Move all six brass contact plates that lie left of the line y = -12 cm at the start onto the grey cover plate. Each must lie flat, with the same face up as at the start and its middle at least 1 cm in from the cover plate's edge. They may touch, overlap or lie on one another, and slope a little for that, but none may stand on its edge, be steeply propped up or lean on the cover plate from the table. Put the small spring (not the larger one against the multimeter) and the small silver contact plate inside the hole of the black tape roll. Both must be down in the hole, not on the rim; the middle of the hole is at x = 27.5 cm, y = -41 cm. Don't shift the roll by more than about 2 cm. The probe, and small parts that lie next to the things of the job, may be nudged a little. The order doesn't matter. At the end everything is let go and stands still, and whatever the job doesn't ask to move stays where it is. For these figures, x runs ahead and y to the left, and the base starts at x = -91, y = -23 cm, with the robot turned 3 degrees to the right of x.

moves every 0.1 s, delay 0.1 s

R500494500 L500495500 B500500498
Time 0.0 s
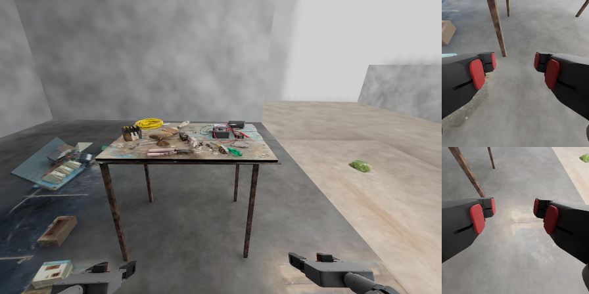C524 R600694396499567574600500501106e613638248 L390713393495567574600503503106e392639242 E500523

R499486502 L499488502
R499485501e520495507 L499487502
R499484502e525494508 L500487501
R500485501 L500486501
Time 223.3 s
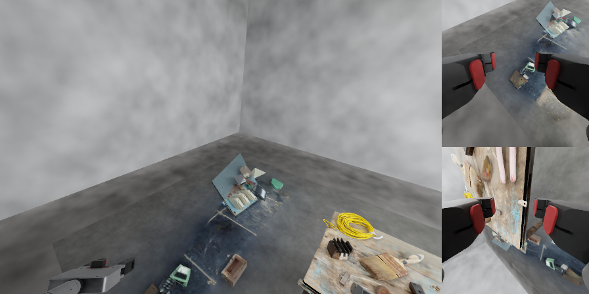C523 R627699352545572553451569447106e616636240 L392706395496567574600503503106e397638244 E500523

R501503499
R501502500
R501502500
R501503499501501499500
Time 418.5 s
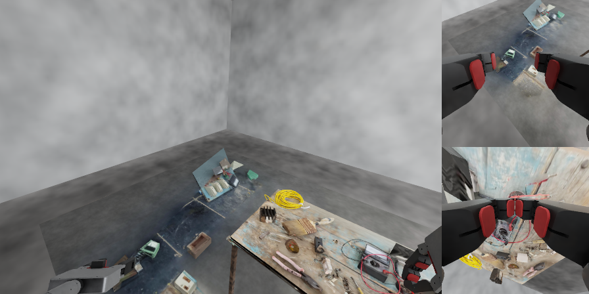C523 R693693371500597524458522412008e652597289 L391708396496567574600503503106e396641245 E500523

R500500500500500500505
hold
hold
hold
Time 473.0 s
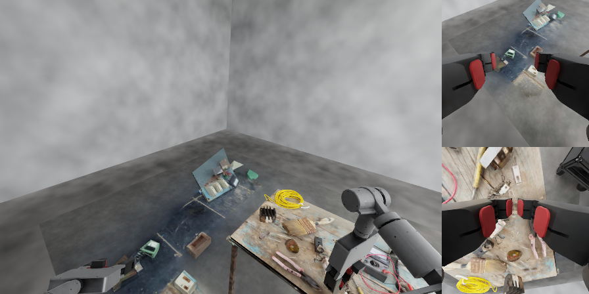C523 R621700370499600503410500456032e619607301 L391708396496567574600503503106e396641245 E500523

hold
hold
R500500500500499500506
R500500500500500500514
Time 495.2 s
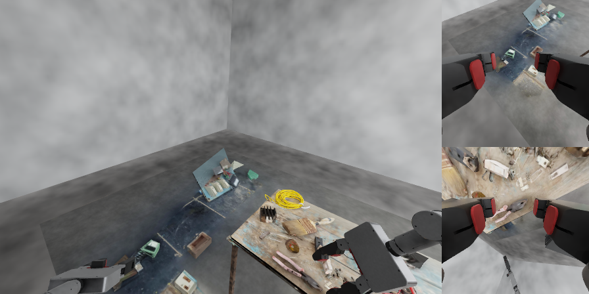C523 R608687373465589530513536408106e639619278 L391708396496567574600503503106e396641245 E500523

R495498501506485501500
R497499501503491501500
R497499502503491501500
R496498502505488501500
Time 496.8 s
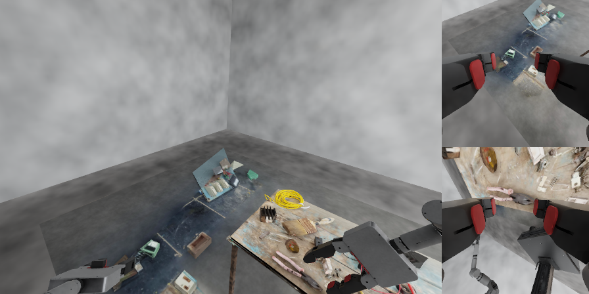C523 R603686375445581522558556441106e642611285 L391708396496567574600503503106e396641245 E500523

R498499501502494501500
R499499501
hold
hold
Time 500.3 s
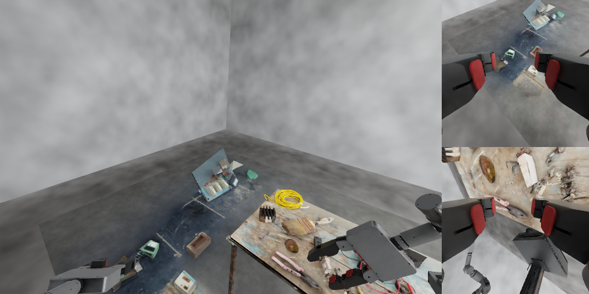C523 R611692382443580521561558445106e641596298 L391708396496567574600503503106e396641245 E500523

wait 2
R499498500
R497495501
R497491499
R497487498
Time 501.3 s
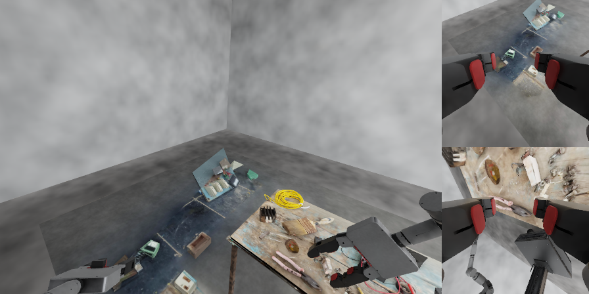C523 R610687382446581525557557441106e643603291 L391708396496567574600503503106e396641245 E500523

R505500499500517499500
R505499500500517499500
R505499500500517499500
R505499500500517498500
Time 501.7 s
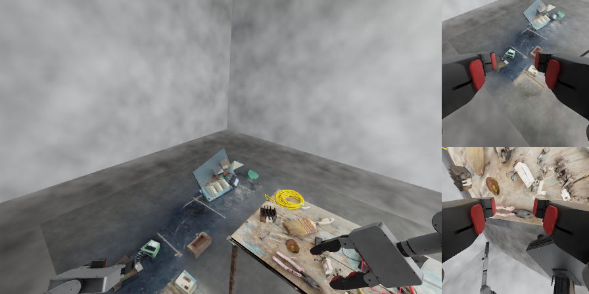C523 R613686382456581538541556428106e644617276 L391708396496567574600503503106e396641245 E500523

R505500500500517498500
R505500501500517499500
R505500501500517499500
R505499501500517498500
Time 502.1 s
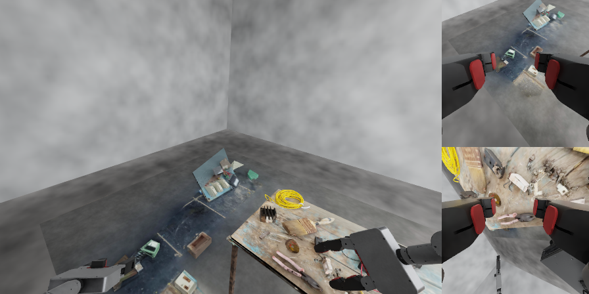C523 R616685383471582549519555419106e640624267 L391708396496567574600503503106e396641245 E500523

R505500501500517498500
R504500502501516499500
R504500501500517499500
R505501501500517499500e475511500
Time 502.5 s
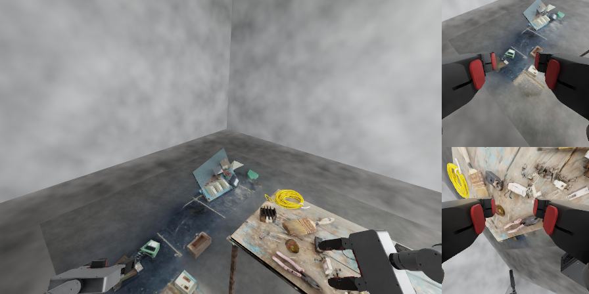C523 R618685383486582555498555417106e633629263 L391708396496567574600503503106e396641245 E500523

R504501501500516499500
R502500501500510499500
R502500501500509499500
R503500501500512499500
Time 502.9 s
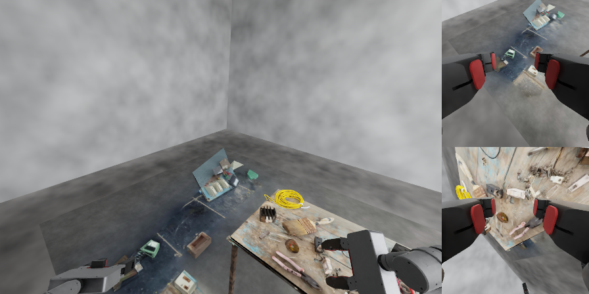C523 R620685384498582557484556419106e625633264 L391708396496567574600503503106e396641245 E500523

R503500501500510499500
R502500501500510499500
R503501501500511499500
R503501501501511500500
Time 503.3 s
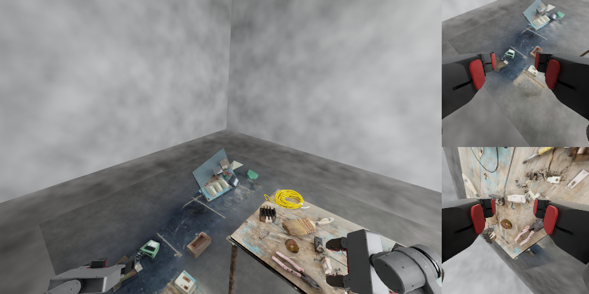C523 R621685384507582556473556422106e620634265 L391708396496567574600503503106e396641245 E500523

R502501501501511500500
R503501501500511499500
R502501501500511499500
R502499501500507499500
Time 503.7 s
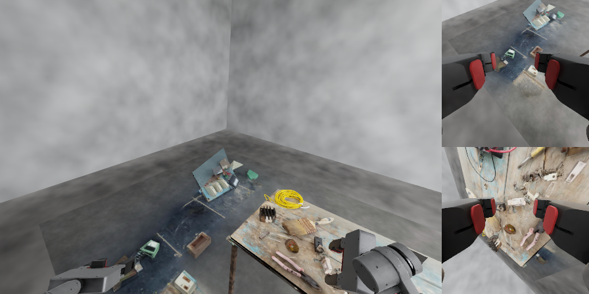C523 R622686384517582555461557428106e613634267 L391708396496567574600503503106e396641245 E500523

R501500501500507499500
R503501502500510500500
R503500502500511500500
R501499501500506499500
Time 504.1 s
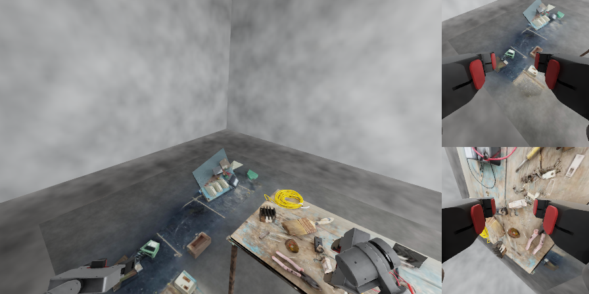C523 R623687385525582552452557433106e608633271 L391708396496567574600503503106e396641245 E500523

hold
hold
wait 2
R500504501
R500508501
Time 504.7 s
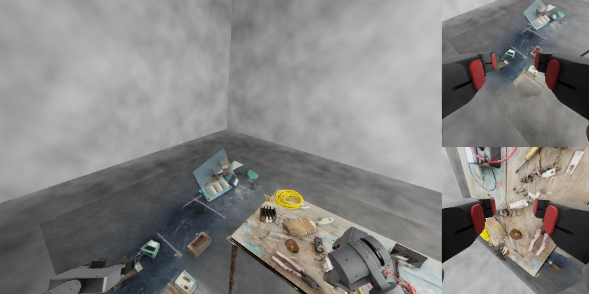C523 R624686385527582551450557435106e606633272 L391708396496567574600503503106e396641245 E500523

R500508502
R501507501
R501506501
R500506500
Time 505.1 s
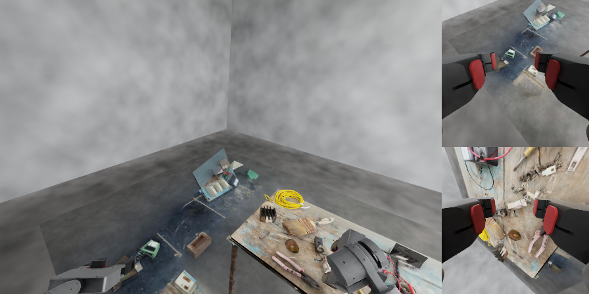C523 R623690386527582551450557435106e606633271 L391708396496567574600503503106e396641245 E500523

R500506500
R501503499
R502501498
R503501497
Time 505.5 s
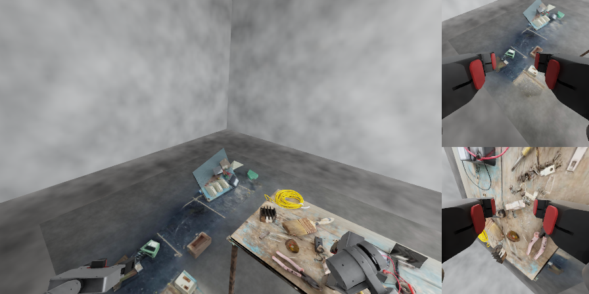C523 R623692385527582551450557435106e606634270 L391708396496567574600503503106e396641245 E500523

R504500497
R503500498
R502500498
R502500497
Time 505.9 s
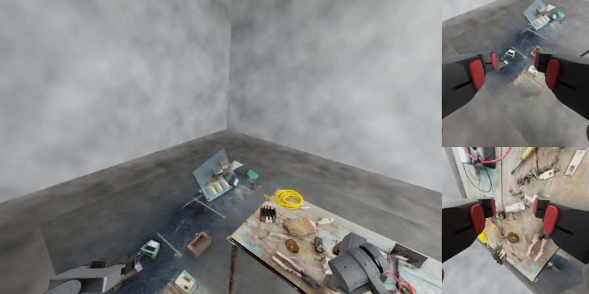C523 R625692385527582551450557435106e607634269 L391708396496567574600503503106e396641245 E500523

R503500497
R503500498
R503500498
R503500497
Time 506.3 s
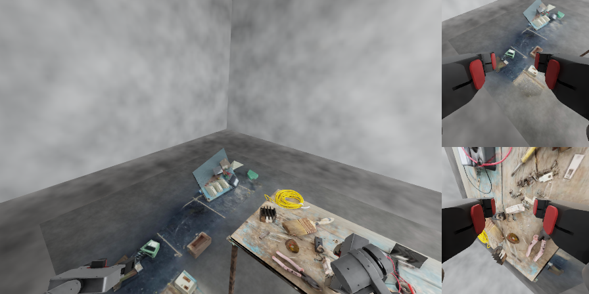C523 R626692384527582551450557435106e608635268 L391708396496567574600503503106e396641245 E500523

R503500497
R503500498
R502500499
hold
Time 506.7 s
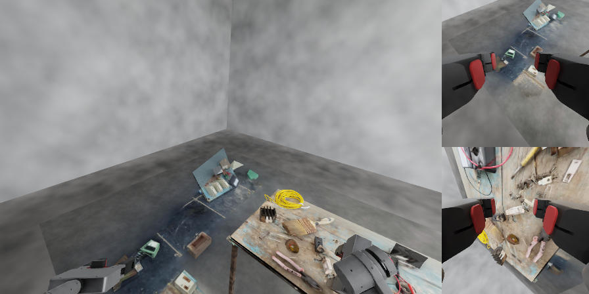C523 R627692383527582551450557435106e608635267 L391708396496567574600503503106e396641245 E500523

hold
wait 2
R501494500500502500500
R502489501500504500500
R507492499500506500500
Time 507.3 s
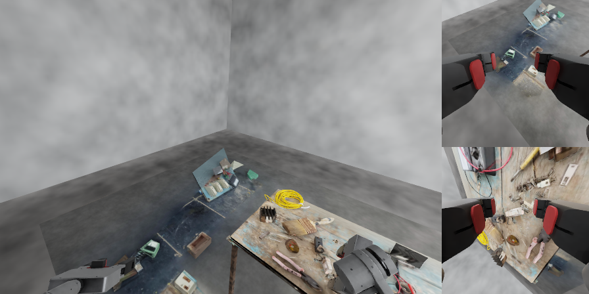C523 R628691382529582550449557436106e608634268 L391708396496567574600503503106e396641245 E500523

R511496497500507500500
R513498496499507499500
R508499497499504499500
R504502498
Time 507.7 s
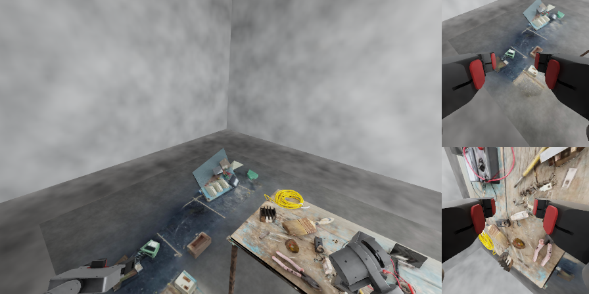C523 R632689381533582547444557440106e606633271 L391708396496567574600503503106e396641245 E500523

R503506498
R500507497
R497506496
R494503493
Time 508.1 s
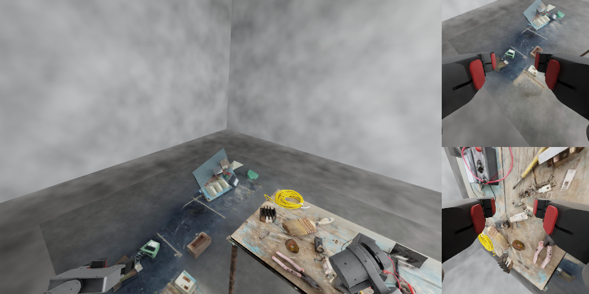C523 R632690381534582547444558441106e606634270 L391708396496567574600503503106e396641245 E500523

R492501491
R490501489
R490500489
R490501489
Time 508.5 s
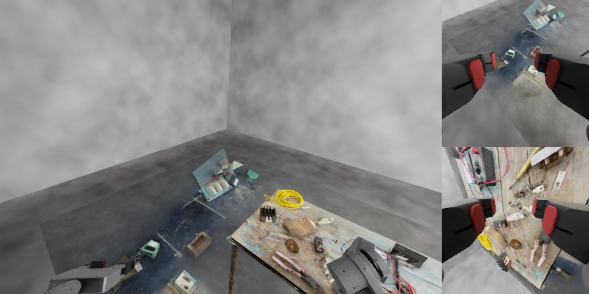C523 R629691377534581547444558441106e605635267 L391708396496567574600503503106e396641245 E500523

R493501493
R493500492
R491500490
R490501489
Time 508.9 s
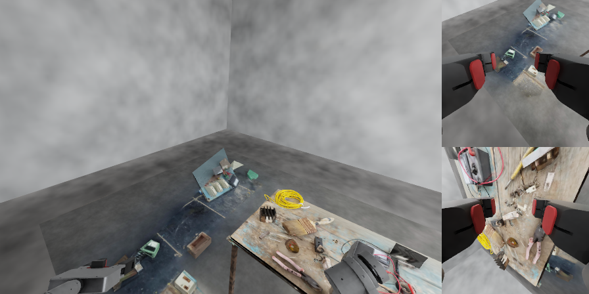C523 R625691373534581547444558441106e603636264 L391708396496567574600503503106e396641245 E500523

R493501492e504501496
R493501492e505501496
R492501490
R491501490
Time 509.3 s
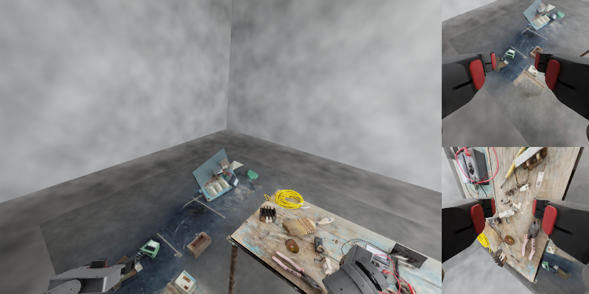C523 R622691369534581547444558441106e603637262 L391708396496567574600503503106e396641245 E500523

R495500494
R495500494
R493500492
R494501494e504500498
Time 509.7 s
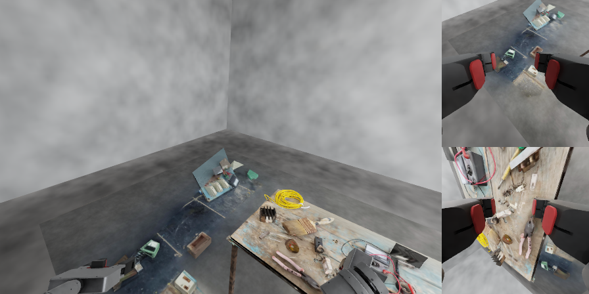C523 R620691367534581547444558441106e602637260 L391708396496567574600503503106e396641245 E500523

R499498499e508499504
R503495502
R502493503
R500492503
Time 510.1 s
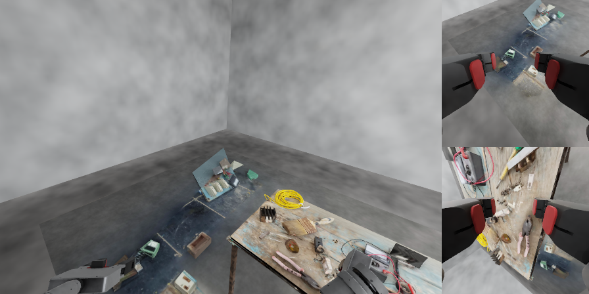C523 R619690366534582547444557441106e603637261 L391708396496567574600503503106e396641245 E500523

R498494505
R498498505
R497499505
R497499504
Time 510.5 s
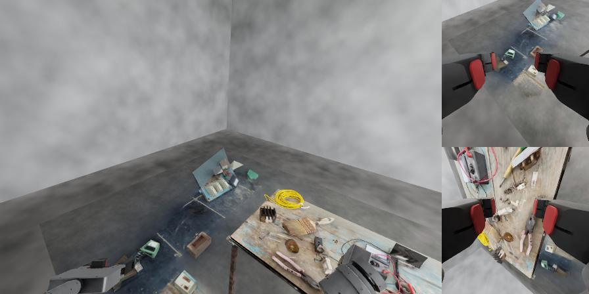C523 R618688368534582547444557441106e603636264 L391708396496567574600503503106e396641245 E500523

R497499504
R498499503e506498505
R498499503e507498505
R499499503
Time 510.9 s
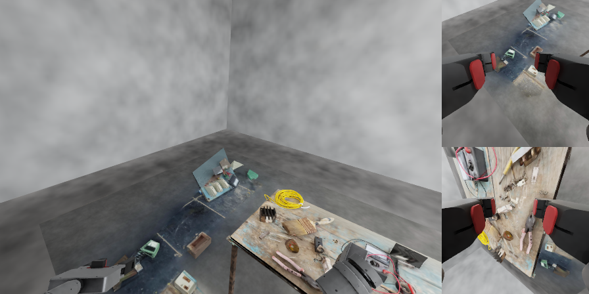C523 R617687369534582547444557441106e603635266 L391708396496567574600503503106e396641245 E500523

R498499503
R498499503
R498499503
R498500503
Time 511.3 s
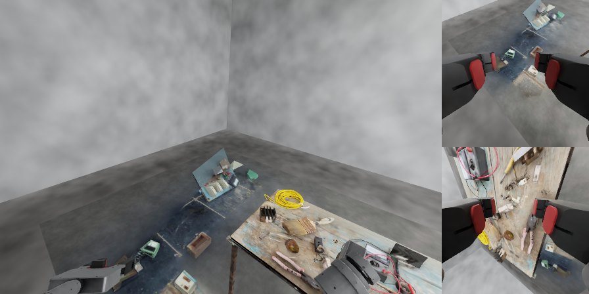C523 R617687371534582547444557441106e603635267 L391708396496567574600503503106e396641245 E500523

R498500503
R498499503
R498499503
R498500502e504498503
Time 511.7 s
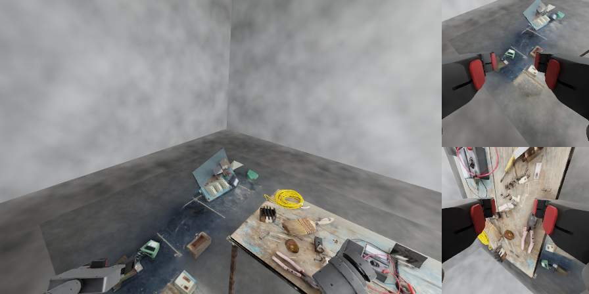C523 R616687372534582547444557441106e603634269 L391708396496567574600503503106e396641245 E500523

Re505499502
hold
hold
hold
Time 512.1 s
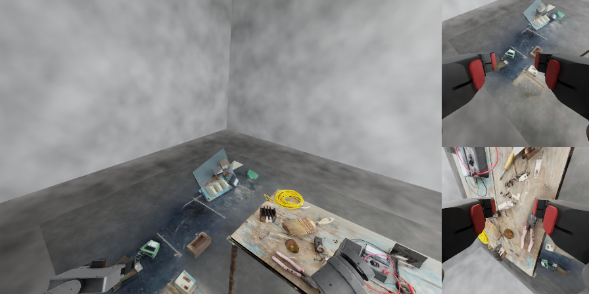C523 R615687372534582547444557440106e604634269 L391708396496567574600503503106e396641245 E500523

hold
R506501499
R512502499499501499500
R515502499499502498500
R514502499499502499500
R509502499
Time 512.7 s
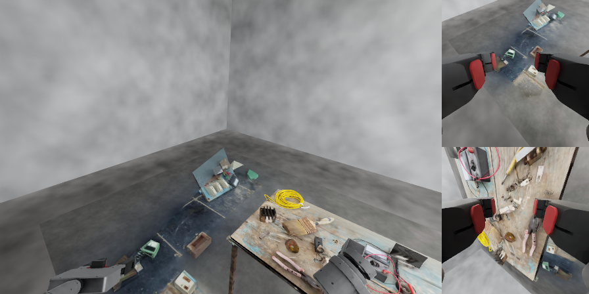C523 R619688372536582545443557441106e605634269 L391708396496567574600503503106e396641245 E500523

R508502499
R511504498
R513505497
R511504498
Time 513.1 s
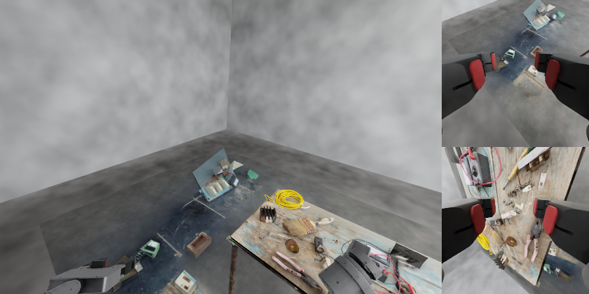C523 R625689371536582545443557441106e608634268 L391708396496567574600503503106e396641245 E500523

R505505499
R500508499
R498506498
R498503497
